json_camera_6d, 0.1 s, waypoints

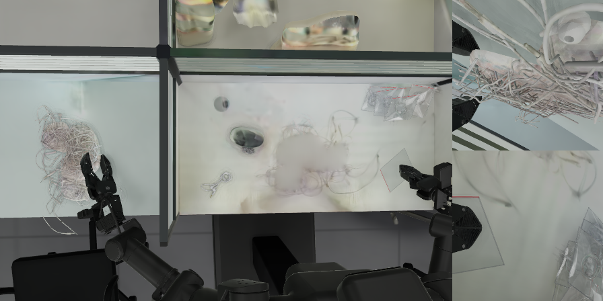R 670 67 1150, -22 -44 87, 93 -35 6, 0. L -471 22 1086, -37 -87 33, -51 -11 -86, 57. Camera 1162, 6 2 -100
{"right": {"position": [0.670, 0.067, 1.150], "rotation": [-0.280, -0.827, -0.487, 0.935, -0.350, 0.057], "gripper": 0.000}, "left": {"position": [-0.471, 0.022, 1.086], "rotation": [-0.779, 0.486, 0.397, -0.506, -0.112, -0.855], "gripper": 0.057}}

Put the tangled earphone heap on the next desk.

{"right": {"position": [0.672, 0.067, 1.154], "rotation": [-0.281, -0.826, -0.488, 0.935, -0.351, 0.056], "gripper": 0.000}, "left": {"position": [-0.446, 0.028, 1.087], "rotation": [-0.778, 0.488, 0.395, -0.508, -0.119, -0.853], "gripper": 0.058}}
